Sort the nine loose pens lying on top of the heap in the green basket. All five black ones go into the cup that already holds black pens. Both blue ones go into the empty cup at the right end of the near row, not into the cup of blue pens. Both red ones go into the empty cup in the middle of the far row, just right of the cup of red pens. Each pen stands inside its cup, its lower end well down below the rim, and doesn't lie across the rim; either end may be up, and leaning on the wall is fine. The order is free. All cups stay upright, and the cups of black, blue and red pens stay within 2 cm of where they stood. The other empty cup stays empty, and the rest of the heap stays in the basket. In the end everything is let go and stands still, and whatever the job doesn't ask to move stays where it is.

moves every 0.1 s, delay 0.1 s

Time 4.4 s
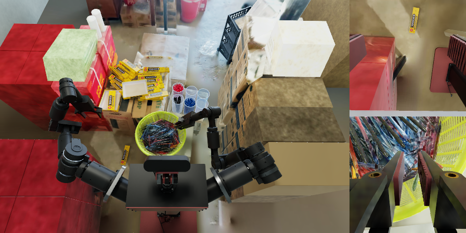C562 R505830399453586517518490598016e571793320 L377775390499600504600501503087e340749363

R469512454504480506500e507506472
R473508459503483506500e506505475
R478506465503486505500e505503479
R483503473502490504500e504502484
R487502479501493504500e503501488
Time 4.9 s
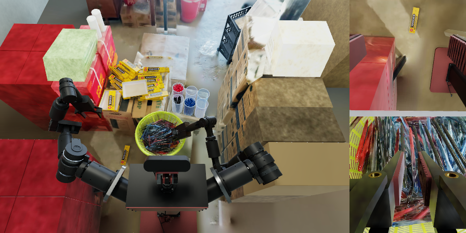C562 R491834379441581506486483598016e573796308 L377775390499600504600501503087e340749363

R493501488501496502500e502501492
R498500496e501500497
hold
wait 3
R505514502496502499500e500500501
R514538504489505497500e498500505
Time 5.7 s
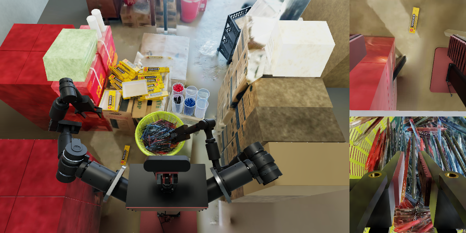C562 R489835375439579503482482597016e574796305 L377775390499600504600501503087e340749363

R517543503487506496500e497499506
R510523502493504498500e498500503
R502505501
hold
hold
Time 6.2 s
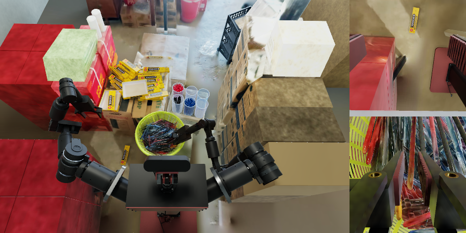C562 R493847376442581497488495599016e573796307 L377775390499600504600501503087e340749363

hold
R501502500e500500501
R504507500498501499500e500500501
R505508500497502499500e500500502
R503504500e500500501
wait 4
R503505500499501500500e500500501
R508513500496502499500e500500501
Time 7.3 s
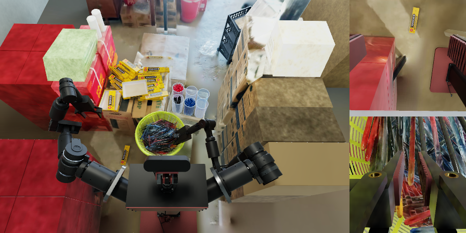C562 R495849376442582496490497599016e573796307 L377775390499600504600501503087e340749363

R509514500495503499500e499500503
R505508500497502499500e499500501
R501502500
hold
hold
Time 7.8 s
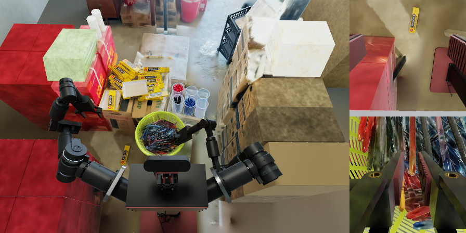C562 R497853376443582494493502600016e573796307 L377775390499600504600501503087e340749363

hold
R500501500e501500500
R502502500e501500500
R502502500e500500500
Re499500501
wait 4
R500501500499500500492
R500501500499500500492
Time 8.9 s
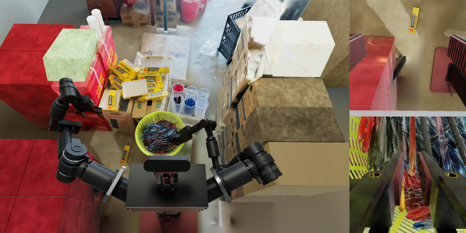C562 R497853376443582494493502600015e573796307 L377775390499600504600501503087e340749363

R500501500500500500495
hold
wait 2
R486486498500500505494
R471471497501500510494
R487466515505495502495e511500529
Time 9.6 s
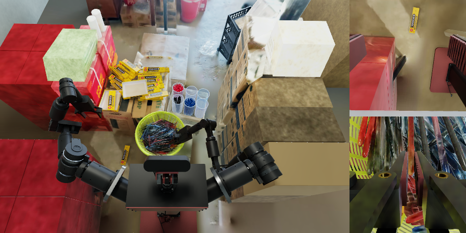C562 R494850376439579494493502600007e573795309 L377775390499600504600501503087e340749363

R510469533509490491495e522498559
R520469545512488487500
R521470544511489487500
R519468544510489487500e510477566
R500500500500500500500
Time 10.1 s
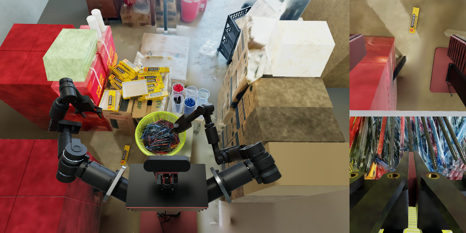C562 R498834392452588497476490597000e576792331 L377775390499600504600501503087e340749363

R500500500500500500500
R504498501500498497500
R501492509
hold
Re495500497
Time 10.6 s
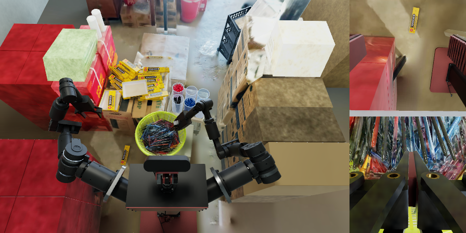C562 R499833394454589497474489596000e579789338 L377775390499600504600501503087e340749363

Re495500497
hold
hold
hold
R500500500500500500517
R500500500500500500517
